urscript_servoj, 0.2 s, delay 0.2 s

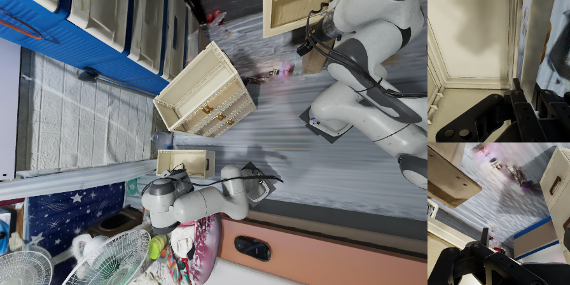R joints -6 -89 -8 -167 -5 106 -10, 241 -357 683, 46 -1 -89, -1 100 -1, 88. L joints 58 33 -14 -136 -22 195 24, 391 745 295, 30 31 -90, -71 70 0, 14. Camera 5 21 1372, 30 25 -92, -63 -67 -39
servoj([-0.1129, -1.5474, -0.1384, -2.9144, -0.0938, 1.8543, -0.1724]) # right
rq_move(0) # right
servoj([1.0164, 0.5705, -0.2447, -2.3693, -0.3872, 3.4031, 0.4266]) # left
rq_move(214) # left

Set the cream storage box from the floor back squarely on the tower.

servoj([0.6702, 0.1609, 0.1112, -2.4863, -0.3237, 3.0695, 0.2727]) # left
rq_move(255) # left
